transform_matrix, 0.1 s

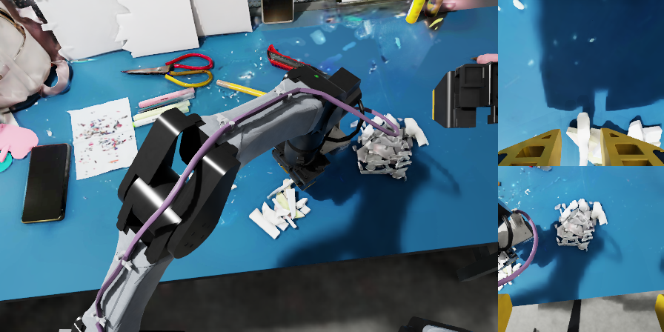R 277 -273 316, 47 2 -89, 1 -100 -2, 93. L 317 -64 32, -2 3 -100, -80 -60 0, 22. Camera 0 -5 719, 44 4 -90, 2 -100 -3
right matrix: 0.885 0.008 0.465 0.277 -0.002 -1.000 0.020 -0.273 0.465 -0.018 -0.885 0.316; gripper: 0.093
left matrix: 0.600 -0.800 -0.022 0.317 -0.799 -0.600 0.032 -0.064 -0.039 -0.002 -0.999 0.032; gripper: 0.022

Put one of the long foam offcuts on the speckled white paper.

left matrix: 0.614 -0.789 -0.007 0.319 -0.789 -0.614 0.017 -0.070 -0.018 -0.005 -1.000 0.023
